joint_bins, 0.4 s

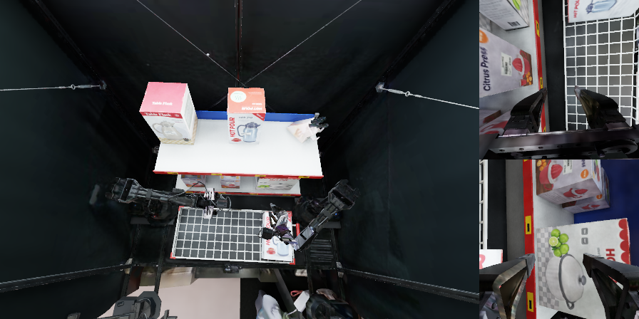R joints 45 -11 28 -60 98 41, -32 -180 274, 79 41 -45, 51 -4 86, 55. L joints -6 -14 23 14 55 -7, 0 97 225, 15 -45 -88, -98 1 -17, 55. Camera -216 -6 1286, 41 -1 -91, 2 -100 2

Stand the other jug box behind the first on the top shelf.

157 114 130 155 144 148 255 132 146 118 99 115 138 255
